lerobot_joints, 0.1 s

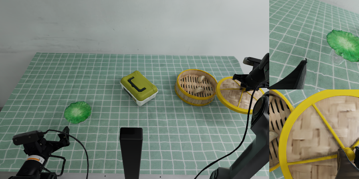R joints -28 105 -89 2 57 -6, 396 -499 154, 32 -14 -94, -38 -92 1, 18. L joints 1 0 -1 3 27 -18, 171 307 130, 92 3 -39, 12 -97 22, 100. Camera -128 -4 739, 65 1 -76, 1 -100 1
{"right_j1.pos": -27.9, "right_j2.pos": 105.2, "right_j3.pos": -89.1, "right_j4.pos": 2.3, "right_j5.pos": 57.1, "right_j6.pos": -6.0, "right_grip.pos": 18, "left_j1.pos": 0.5, "left_j2.pos": 0.1, "left_j3.pos": -0.7, "left_j4.pos": 3.5, "left_j5.pos": 26.7, "left_j6.pos": -17.8, "left_grip.pos": 100}

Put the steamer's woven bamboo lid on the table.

{"right_j1.pos": -35.4, "right_j2.pos": 103.4, "right_j3.pos": -76.6, "right_j4.pos": 3.8, "right_j5.pos": 46.0, "right_j6.pos": -8.3, "right_grip.pos": 0, "left_j1.pos": 0.5, "left_j2.pos": 0.1, "left_j3.pos": -0.7, "left_j4.pos": 3.5, "left_j5.pos": 26.7, "left_j6.pos": -17.8, "left_grip.pos": 100}
